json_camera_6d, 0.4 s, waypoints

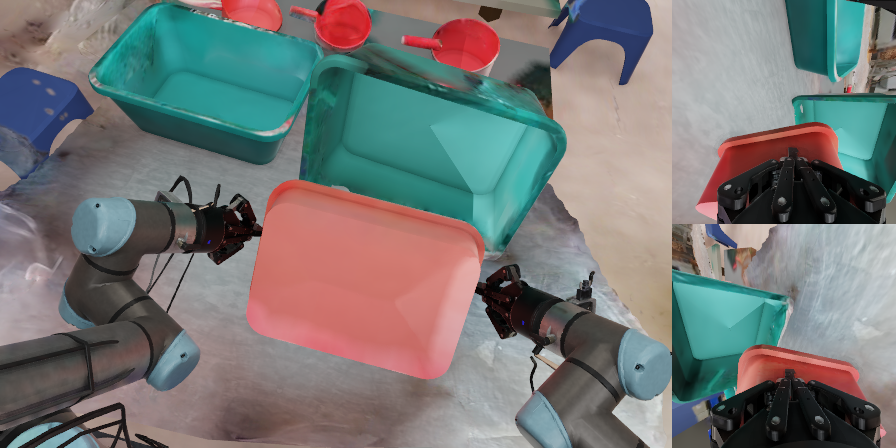R 252 113 877, -39 -19 90, 4 97 22, 0. L -141 12 896, 53 3 84, 46 -85 -26, 0. Camera 956, 9 -54 -84
{"right": {"position": [0.252, 0.113, 0.877], "rotation": [0.920, -0.122, 0.372, 0.038, 0.974, 0.225], "gripper": 0.000}, "left": {"position": [-0.141, 0.012, 0.896], "rotation": [-0.710, -0.527, 0.467, 0.460, -0.849, -0.261], "gripper": 0.000}}

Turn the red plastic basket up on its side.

{"right": {"position": [0.252, 0.105, 0.876], "rotation": [0.925, -0.153, 0.349, 0.044, 0.953, 0.300], "gripper": 0.000}, "left": {"position": [-0.136, 0.007, 0.894], "rotation": [-0.697, -0.563, 0.444, 0.454, -0.826, -0.335], "gripper": 0.000}}
